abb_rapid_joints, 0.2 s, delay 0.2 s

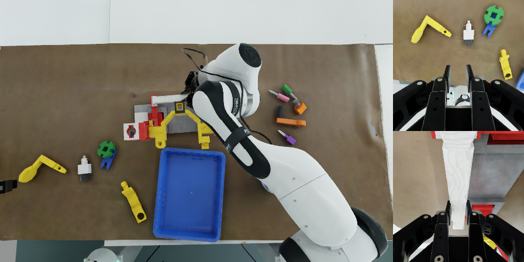R joints 24 48 1 -63 32 119 99, 679 47 84, -5 50 -86, -100 -7 1, 26. L joints -6 -31 9 -125 5 96 0, 390 485 308, 0 0 -100, 8 -100 0, 25. Camera 459 2 858, 12 0 -99, -1 -100 0
T_ROB_R: MoveAbsJ [24.5,47.9,1.1,-62.6,32.5,118.7,98.9], vmax, fine, tool0;
T_ROB_R: g_MoveTo 25.7;
T_ROB_L: MoveAbsJ [-6.2,-30.5,9.3,-125.2,4.5,95.9,0.4], vmax, fine, tool0;
T_ROB_L: g_MoveTo 25.4;

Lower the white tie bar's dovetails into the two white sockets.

T_ROB_R: MoveAbsJ [25.2,48.7,1.0,-62.8,32.5,120.7,98.9], vmax, fine, tool0;
T_ROB_R: g_MoveTo 0.4;
T_ROB_L: g_MoveTo 25.8;
